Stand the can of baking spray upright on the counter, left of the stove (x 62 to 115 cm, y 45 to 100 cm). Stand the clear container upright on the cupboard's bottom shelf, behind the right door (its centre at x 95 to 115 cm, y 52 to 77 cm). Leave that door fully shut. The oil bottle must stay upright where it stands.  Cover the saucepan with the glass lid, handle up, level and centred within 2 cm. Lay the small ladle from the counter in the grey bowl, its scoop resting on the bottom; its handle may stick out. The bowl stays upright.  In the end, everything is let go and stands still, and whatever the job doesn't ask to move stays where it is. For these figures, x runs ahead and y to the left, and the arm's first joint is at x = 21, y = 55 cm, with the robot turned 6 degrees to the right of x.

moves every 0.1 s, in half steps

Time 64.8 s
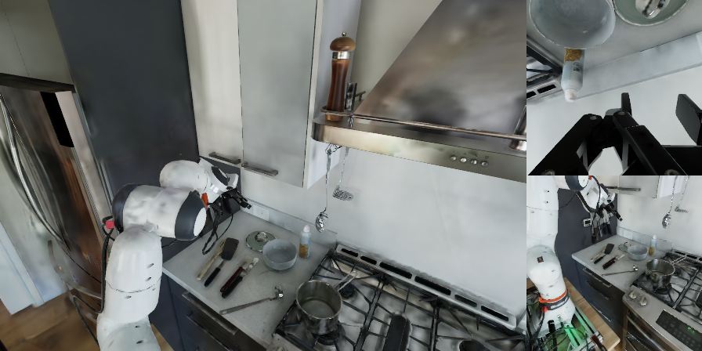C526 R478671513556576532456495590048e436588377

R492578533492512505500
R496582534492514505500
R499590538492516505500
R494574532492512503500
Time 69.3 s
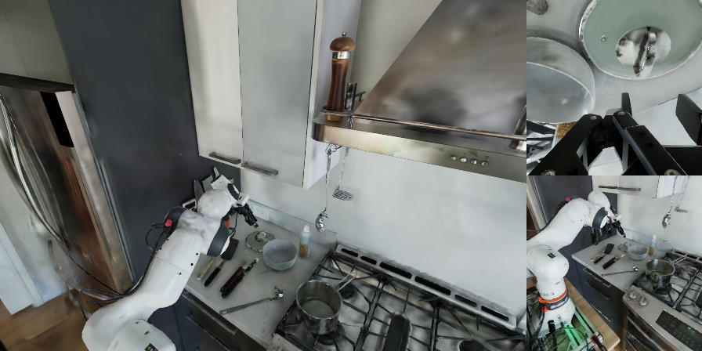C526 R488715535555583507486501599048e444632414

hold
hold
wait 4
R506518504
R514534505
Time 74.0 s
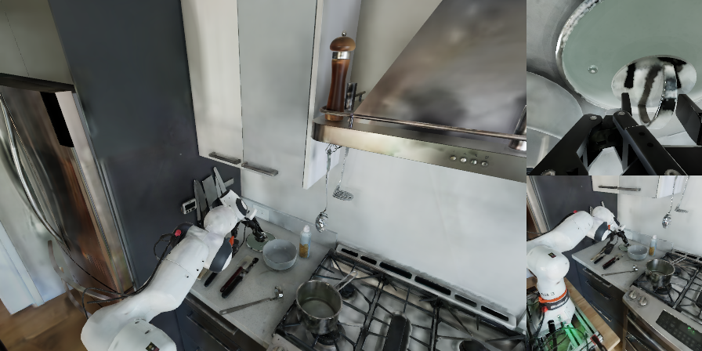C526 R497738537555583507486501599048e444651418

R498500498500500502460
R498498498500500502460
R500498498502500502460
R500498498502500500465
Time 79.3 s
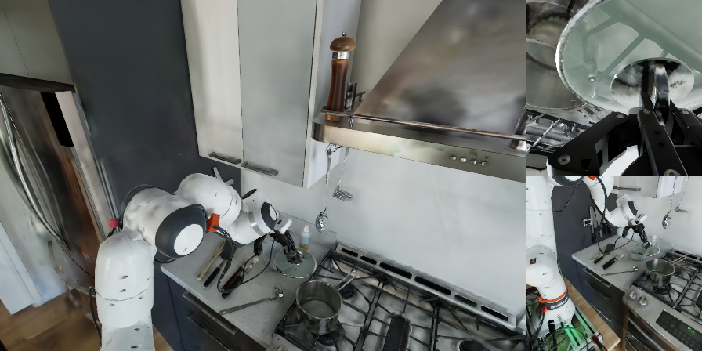C526 R533693452554584498503501600014e441584365

R542464439502496498490
R537464453
R539468451
R538472449502496498490
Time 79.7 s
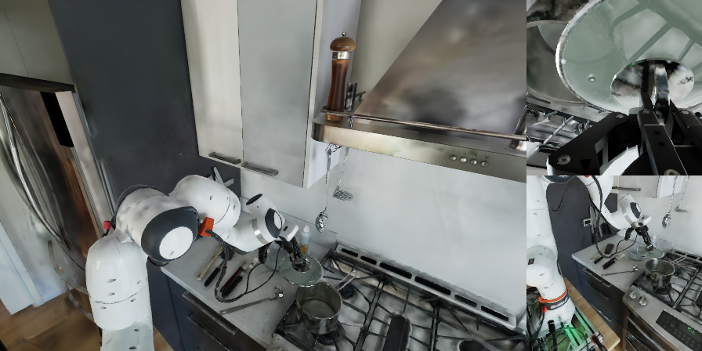C526 R538692441555584497504501600014e439582361

R544474441
R539474453
R541478451500496498490
R541482451
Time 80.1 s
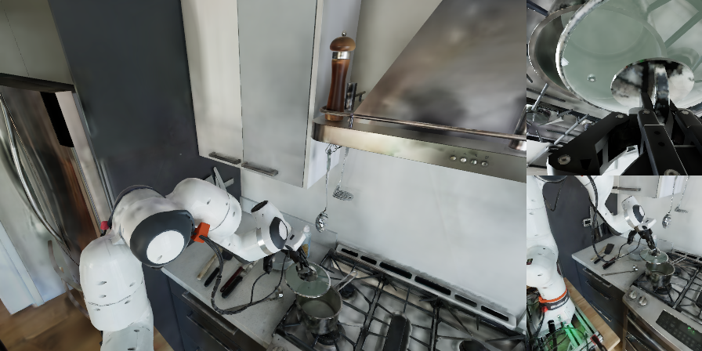C526 R543693428554584497506500600014e438581358

R543484451
R543484457500496498490
R540486467500494496490
R535488479500494496490
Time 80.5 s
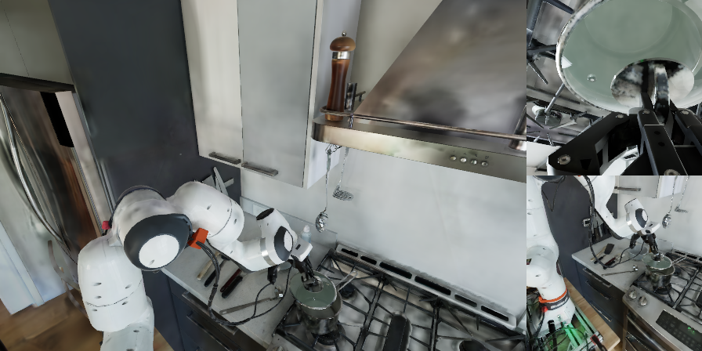C526 R546695419553585496508500600014e438581356

R531490490500492496490
R532488496500492494490
R532486500498490494490
R532486502498490494490
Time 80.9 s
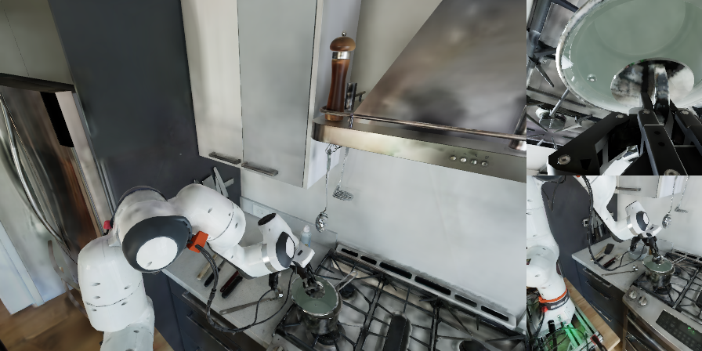C526 R547697415552585496508500600014e438581355

R534486506498492494490
R534488506500492494490
R536488505500492494490
R535488512500492494490
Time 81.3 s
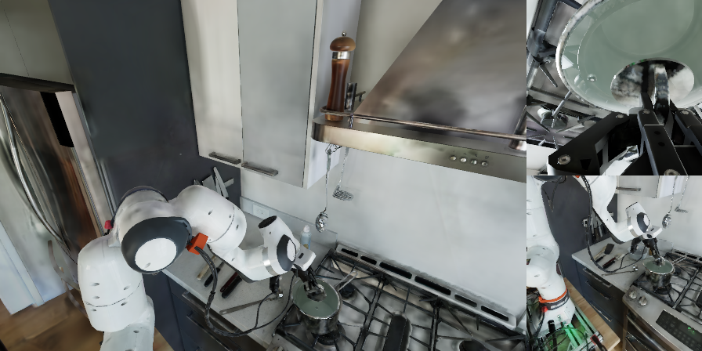C526 R548698412553585496508500600014e438581354

R533486516500492494490
R532484522500492494490
R530482524500492494490
R530482522500494494490
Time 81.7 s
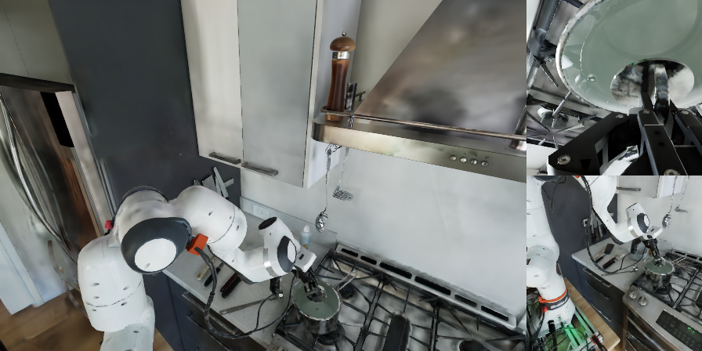C526 R548699412553585496507500600014e439581354

R530482522500494494490
R530484520500496494490
R527488518
R519494513
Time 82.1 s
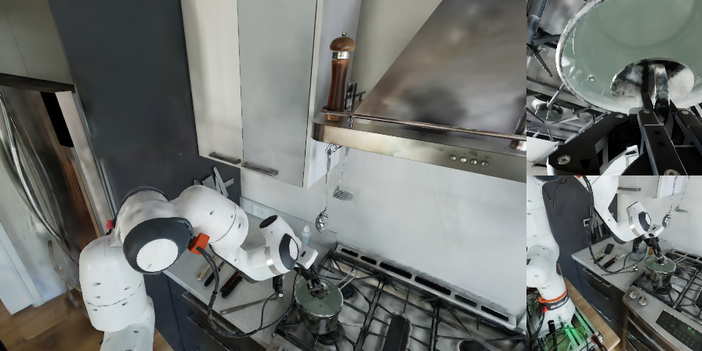C526 R550696413555583497505500600014e439581355

R511500509
R502502504
hold
R496500498
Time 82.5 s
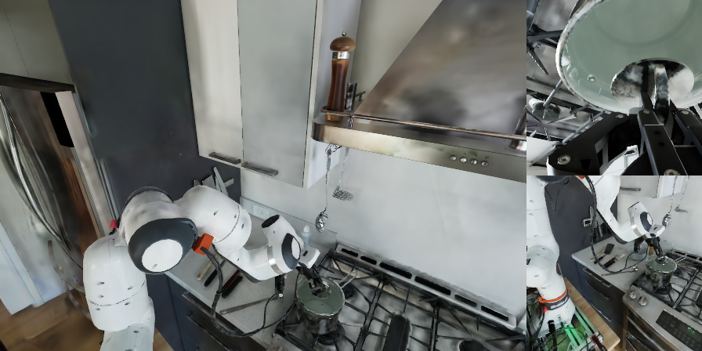C526 R552697415555583498504500600014e441581355

R496498498
R496498496
R496498496
R498498496
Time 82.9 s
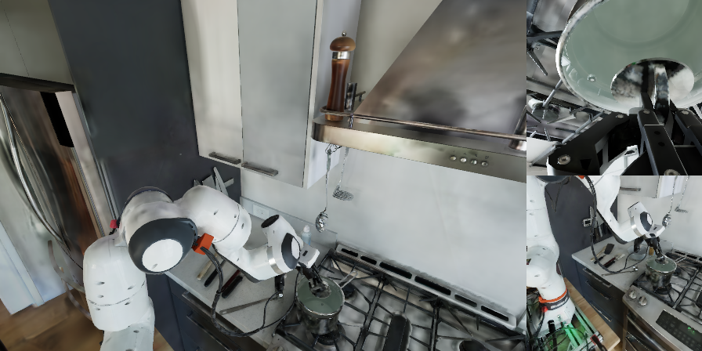C526 R552697415555583498505500600014e441581355

R498498496
R498498496
R498498496
R496498496
R496498496
R498498496
R498498496
R498496498
R498502496
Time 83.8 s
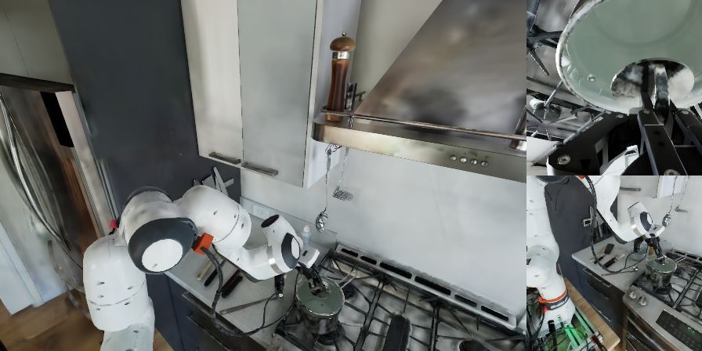C526 R552697415555583497505500600014e441581355

R500510496
R500516496
R500522496
R500526498
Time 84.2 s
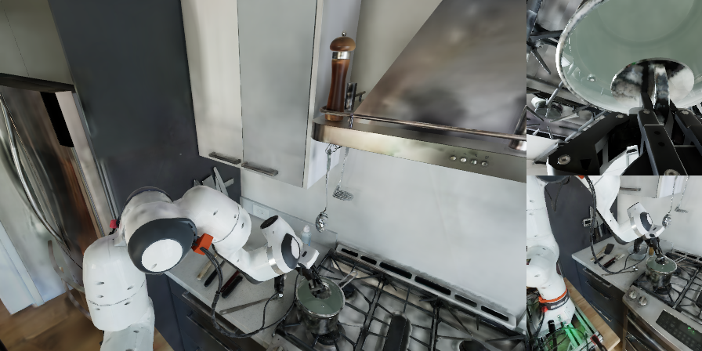C526 R552697414556583496505501600014e441581355

R500524502
R500520504
R500518506
R500514506
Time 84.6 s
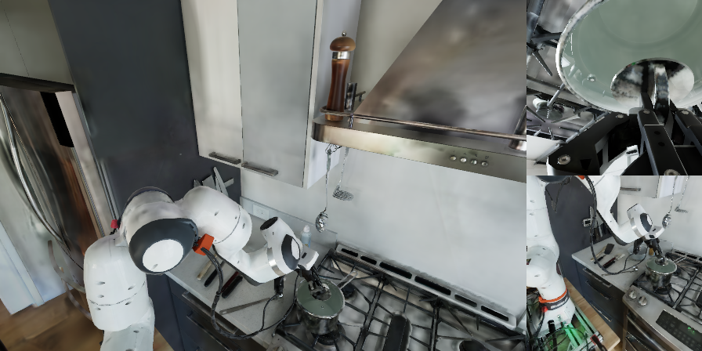C526 R552698413556583496506501600014e441582355

R500514506
R500514506
R500514506
R502510506
R503504508
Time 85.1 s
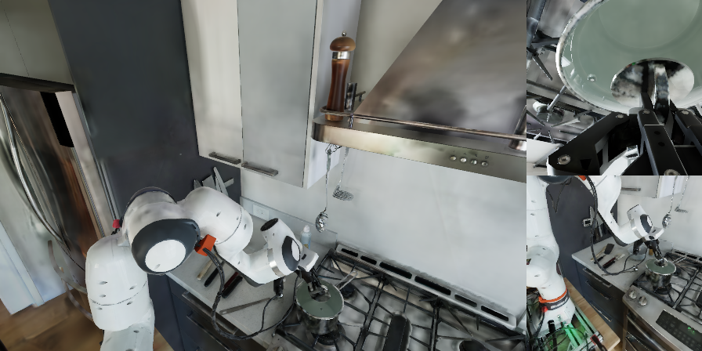C526 R551700413555583496506501600014e442582356

R505500508
R504496506
R506496504
R504496504
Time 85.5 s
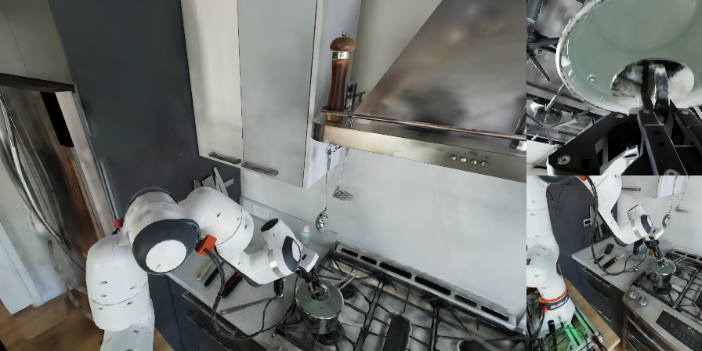C526 R551700414555583497505500600014e443582356

R504498502
hold
hold
hold
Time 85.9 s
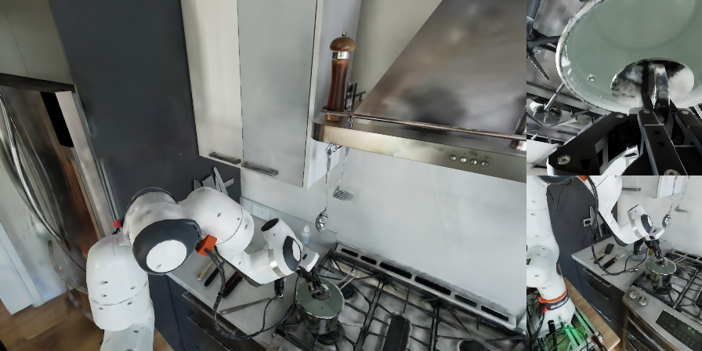C526 R552700414555583497505500600014e443582356

R500500500500498500531
R500500500500498500531
R500500500500498500531
R498502496500500502521
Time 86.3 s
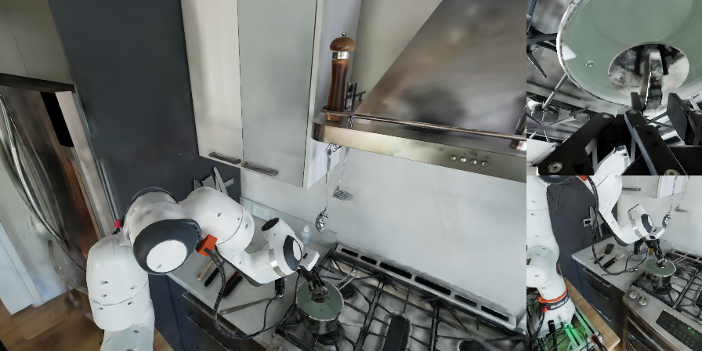C526 R552699415556583498505500600037e443582356

R496506494498500502512
R496506494
R494506496
R494506496
R496506496
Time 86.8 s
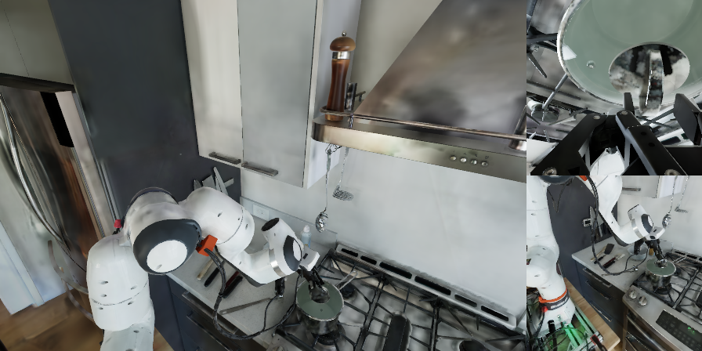C526 R552699415556583498504500600044e443582356

R496504496
R496504496
R496502496
R496500496
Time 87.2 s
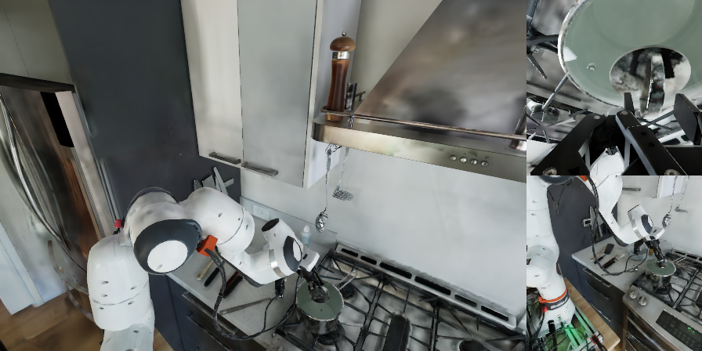C526 R552700414555583498504500600044e443582356

R496480496
R494458498
R474436508500498506500
R455418515499494510500
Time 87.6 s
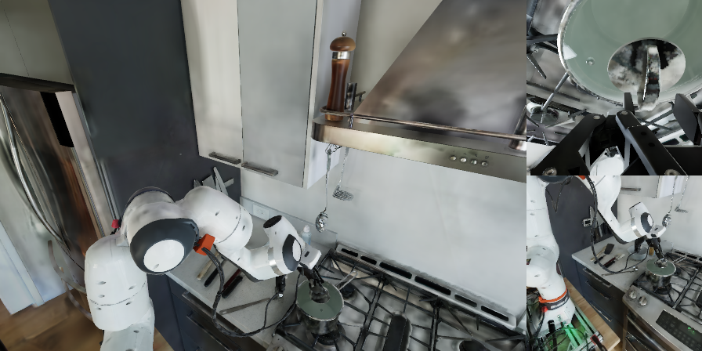C526 R552698415553585498504499600044e442582355

R432448527495488516500
R414484532493486521500
R408516535494484525500
R408536537494484527500
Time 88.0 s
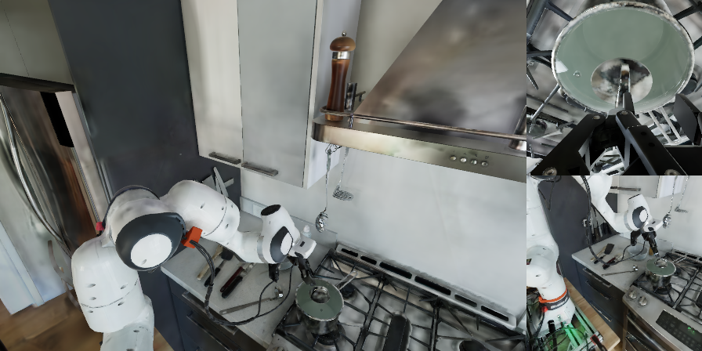C526 R541694421543590501497500600044e435580355

R413540538496484526500
R419540538496484526500
R421544540496484526500
R423548542496484526500
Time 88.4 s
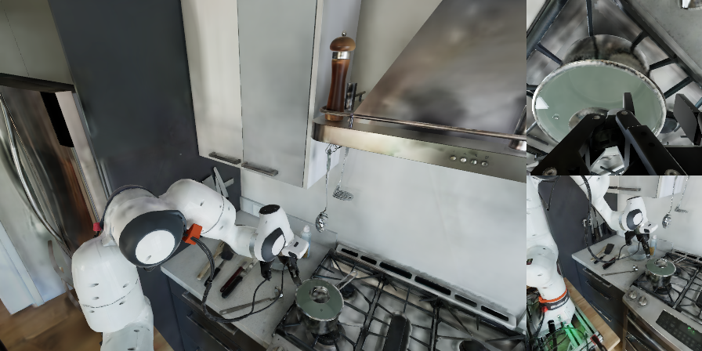C526 R529700426530595503488501599044e434580357

R425552543496484526500
R429558543496484524500
R431560543496484524500
R433562543496486522500
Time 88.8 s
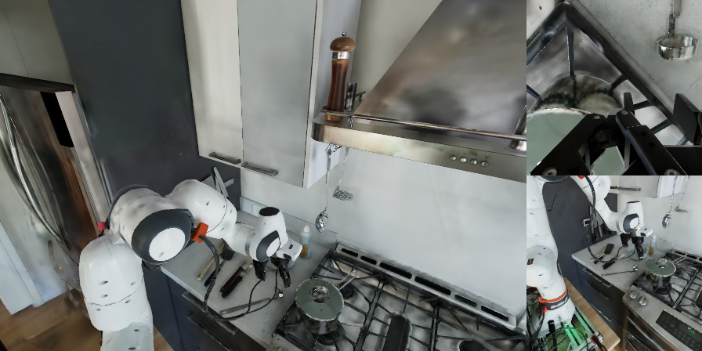C526 R519708431519598503481500598044e436581359

R437566543495486520500
R441568542495488518500
R447564540495488518500
R464548535497492514500
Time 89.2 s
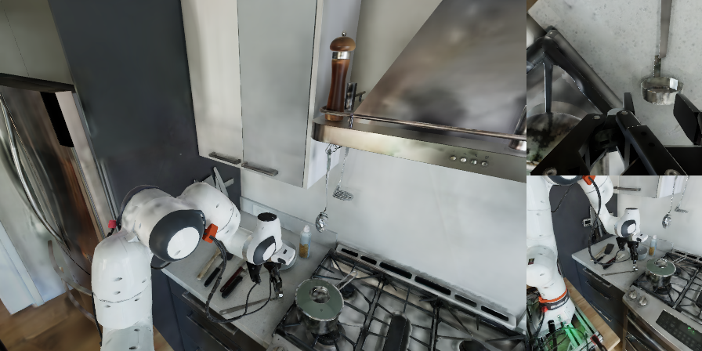C526 R508720435508600502473501596044e442583363

R472538532497494512500
R480532531497496508500
R480530530497496508500
R480526528499496508500
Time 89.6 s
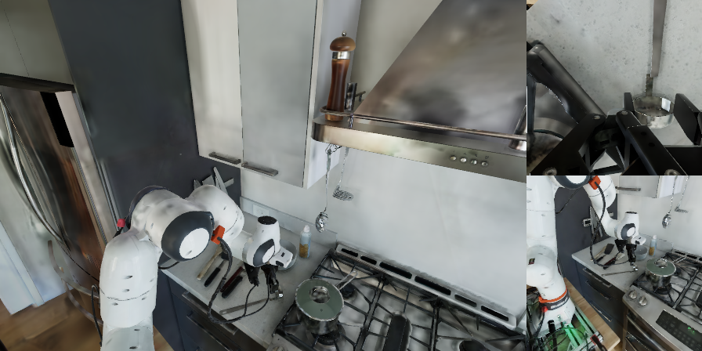C526 R504725438504600501470500596044e445585365

R486522525498496506500
R490516523498496504500
R492514523
R492512523498498504500
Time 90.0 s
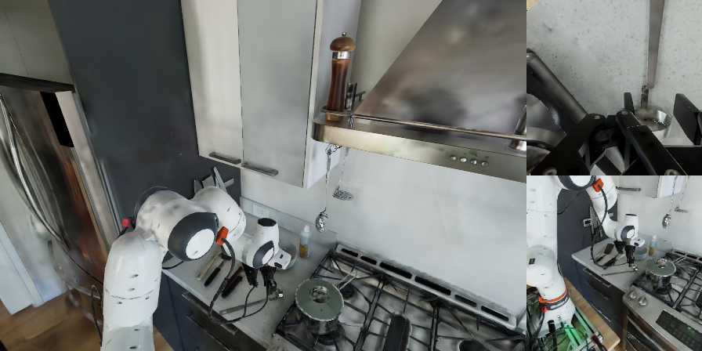C526 R502728439501600500469500595044e447587366

R492512523
R494512523498498504500
R497508520
R499502518
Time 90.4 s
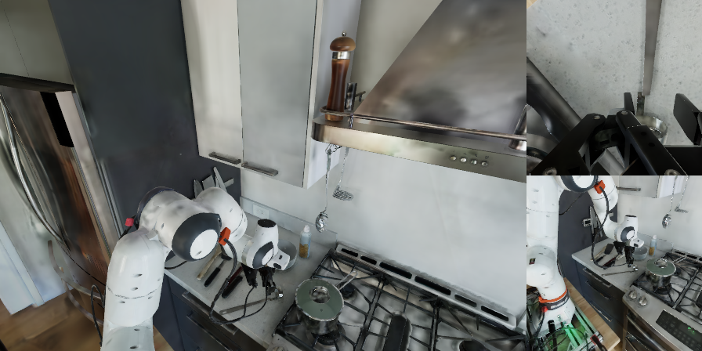C526 R500730439500600500468500595044e449588367

R503498516
R503496516
R503496514
R501496514
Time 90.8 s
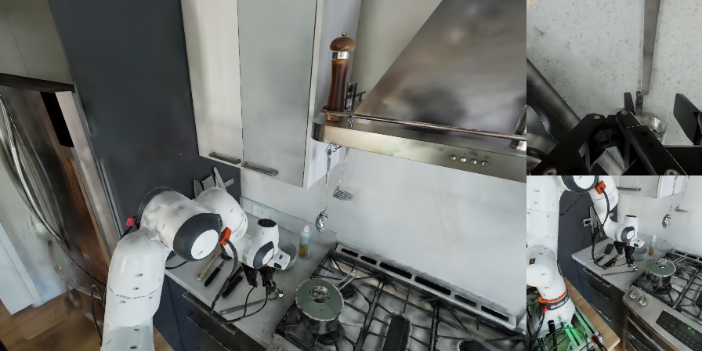C526 R500730440499600500468500595044e449588368

R501498512
R501498508
R500500504
hold
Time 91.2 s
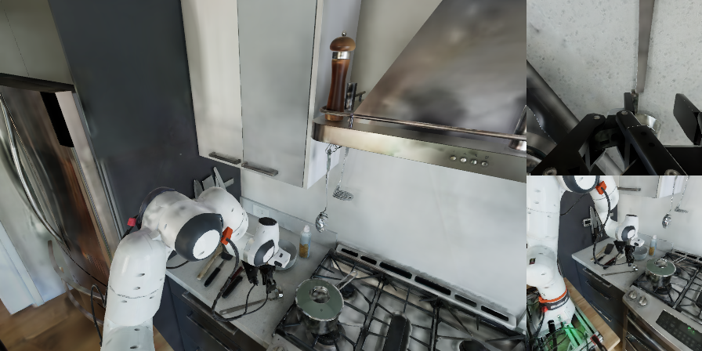C526 R500730442499600500467500594044e450588368

hold
hold
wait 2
R498504498500500498486
R496510496500500498486
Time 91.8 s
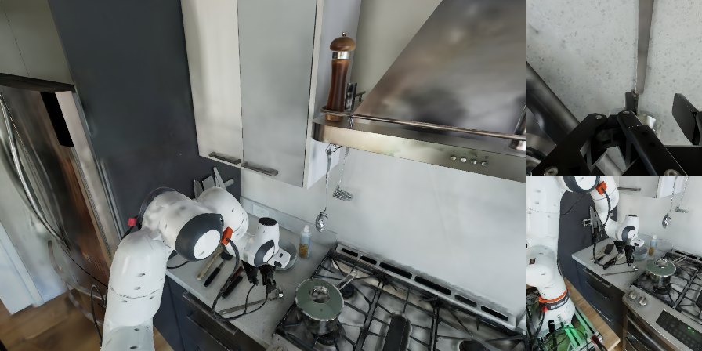C526 R500730442499600499468500595037e450589368

R494516494500498498488
R494520494
R493522492
R494520494
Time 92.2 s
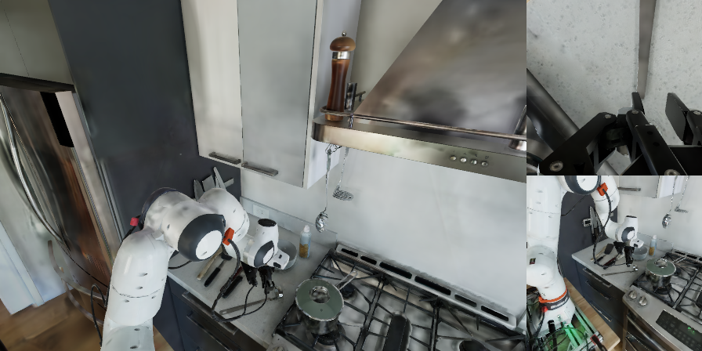C526 R499732441498600498467501594030e451589369

R496520494
R496520494
R496522494504498496500
R496522494504498496500
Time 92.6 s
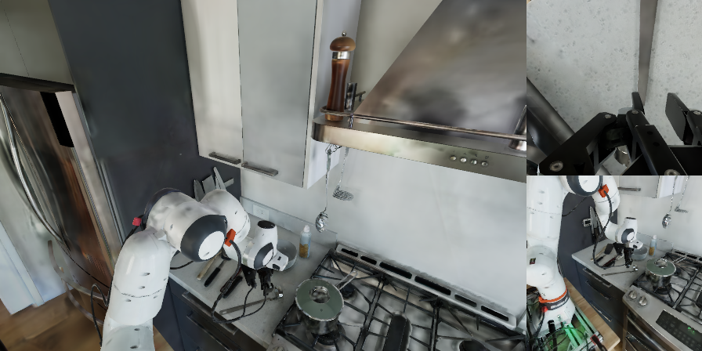C526 R498735441498600498467501594030e452590370

R495524492504498496500
R495524492504498496500
R495524492504498496500
R497522492504498496500
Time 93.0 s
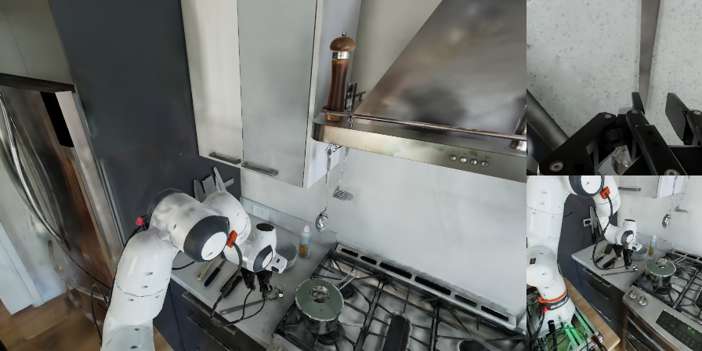C526 R497738441497600498466501594030e453591370

R497522492504498496500
R497520492504498496500
R499520492504498494500
R502522494504500494500
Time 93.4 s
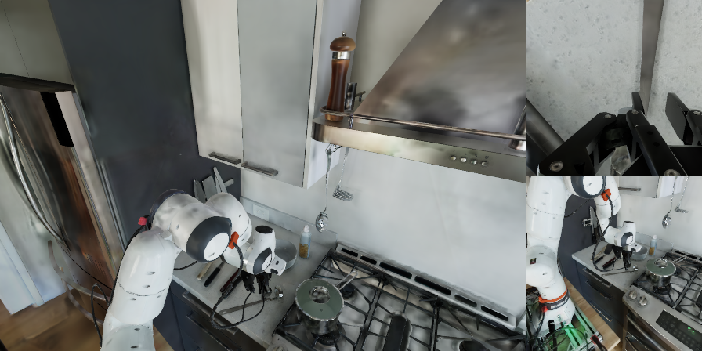C526 R496740440498600498465501594030e454592371

R502522494504500496500
R502524494506500496500
R504524494506498496500
R504526494504498496500
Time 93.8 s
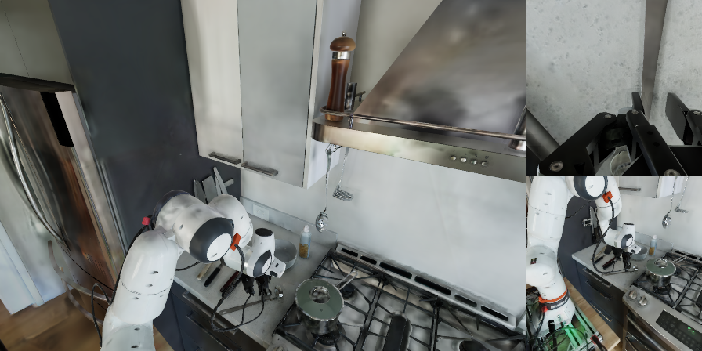C526 R496743440498600498465501594030e455593372

R502524496
R502522498
R504516500504500496500
R506514500504500496500
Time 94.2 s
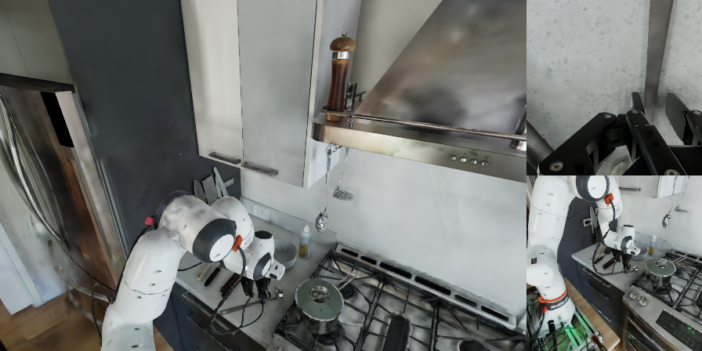C526 R495746440497600497465501594030e457595373

R508510499506500496500
R508510499506500496500
R508510499504500496500
R506510500
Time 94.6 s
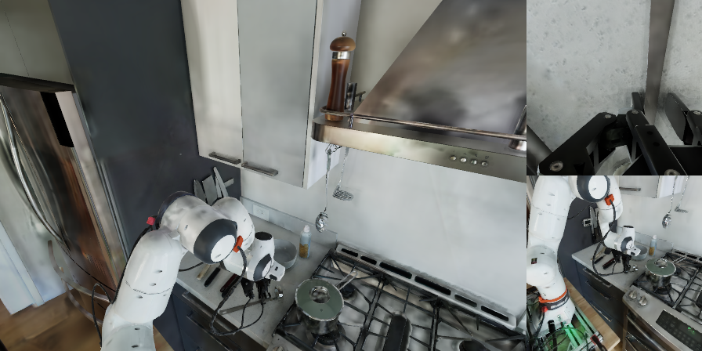C526 R495746440498600498465501594030e457595374

R506510500504500496500
R506512500504500496500
R506514500504500496500
R506516500
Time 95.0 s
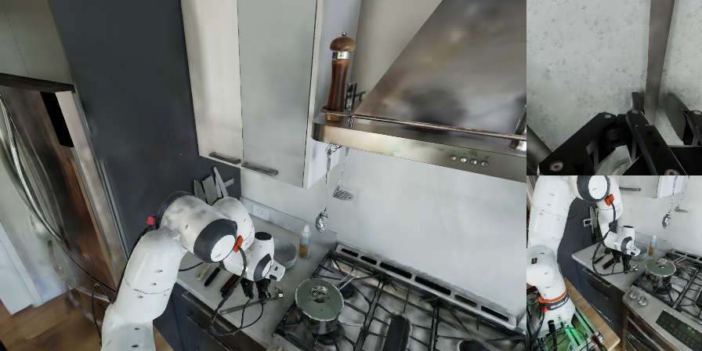C526 R495747440498600498466501594030e457595374

R500500500500500500500
hold
hold
hold
R500500500500500500470
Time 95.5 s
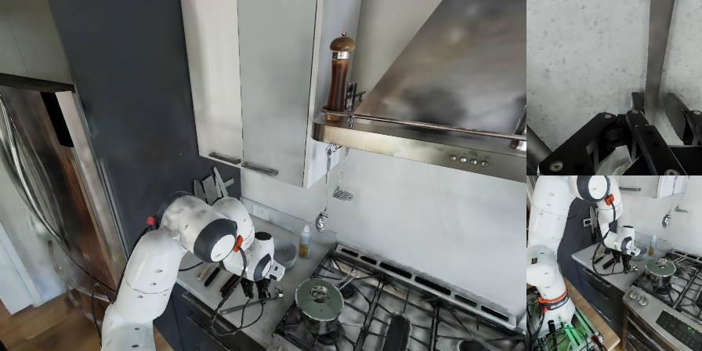C526 R495747440498600498466501594030e457595374

R500498500500500500470
R500498500500500500473
R500500498500500500483
R502498496500496500486
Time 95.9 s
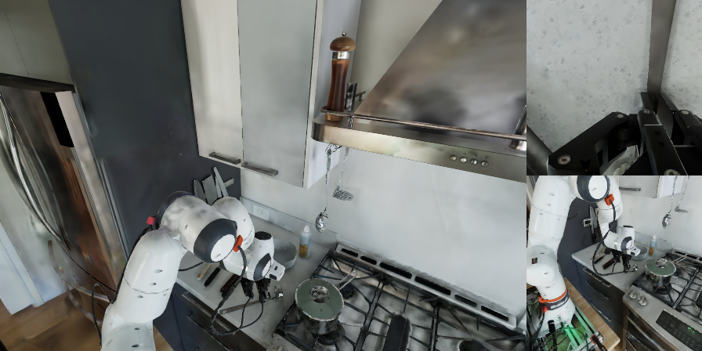C526 R495746440498600498465501594014e457595374

R502498494502494500487
R505494490502488498487
R507492487504482498490
R507478483502480502490
R509462481500480506490
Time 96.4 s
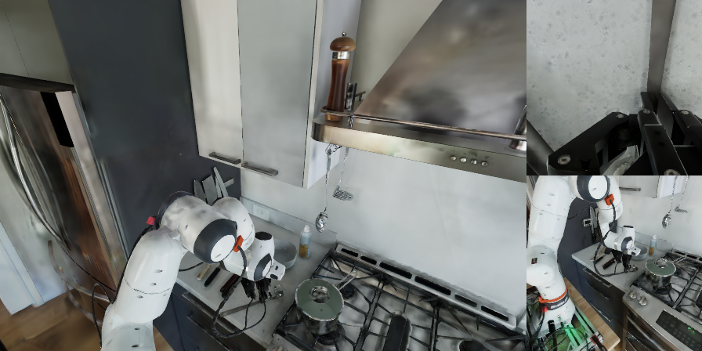C526 R496746439498600498460501591014e457595373

R505422484493484519490
R501384490488490529490
R503374520490506533490
R503382548494520530490
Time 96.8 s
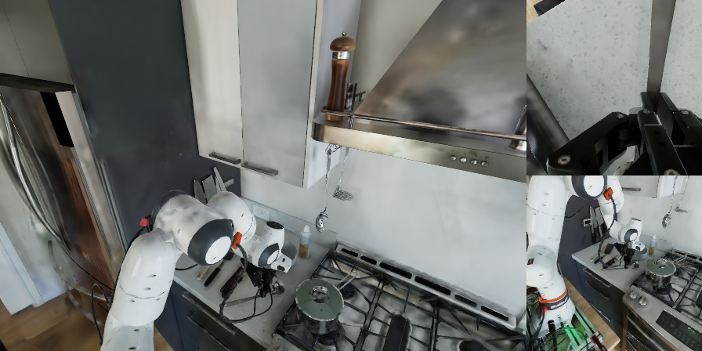C526 R496733439484598491459501591014e456592369

R503414572500532526490
R502442586504542522490
R503470568503534516490
R505480574503536514490
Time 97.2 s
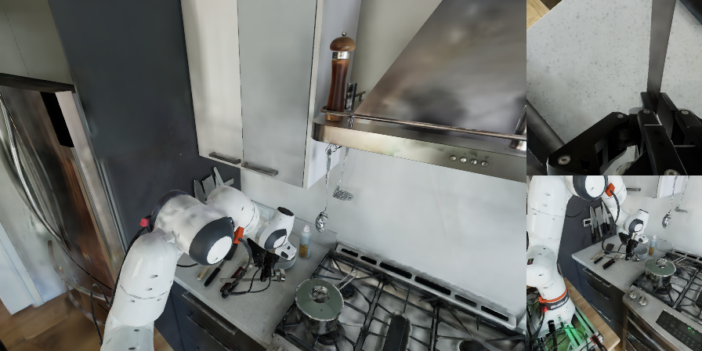C526 R496723449474596495475498597014e456593370

R506482582501542516490
R505484570501534512490
R510482580501536514490
R514482587503540514490
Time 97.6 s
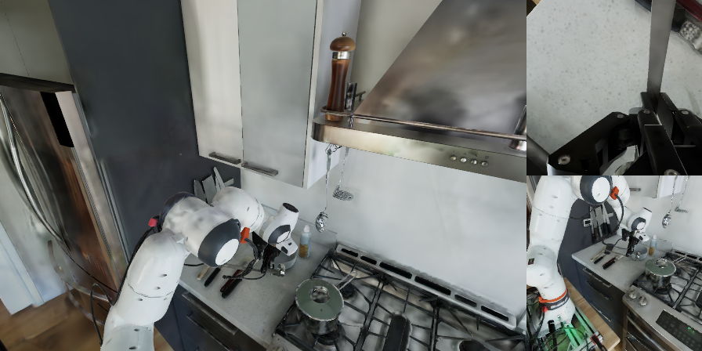C526 R496721459468595501493497600014e459596373

R516484579503536512490
R520484585503538514490
R522486589501540514490
R524486584501538514490
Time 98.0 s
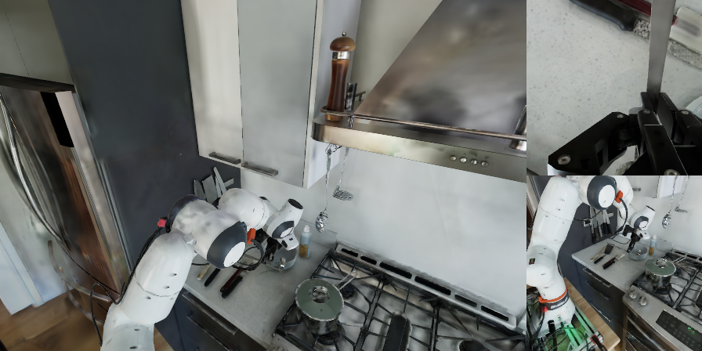C526 R497718470463593508511496599014e463601376

R529488590501538514490
R533490594501538514490
R535490592501538512490
R537492596501538512490
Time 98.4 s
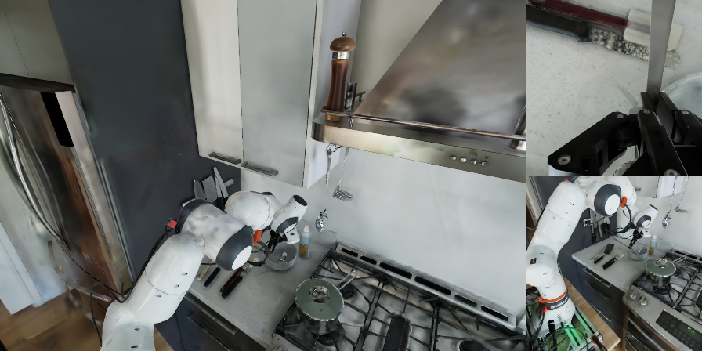C526 R500716481460591514526497596014e466606380

R539492597501540514490
R539492597501538514490
R541512595501536512490e518578555
R541528591501532512490e516584557
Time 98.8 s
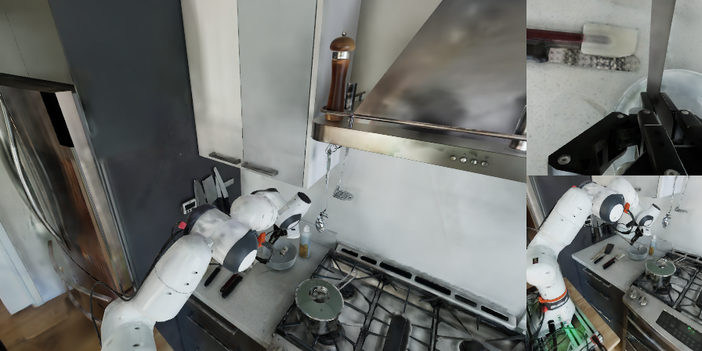C526 R503715494458588521543498590014e469614386

R536540584501528510490
R531534564501520508490
R527536546500514504490
R526536530500510502490
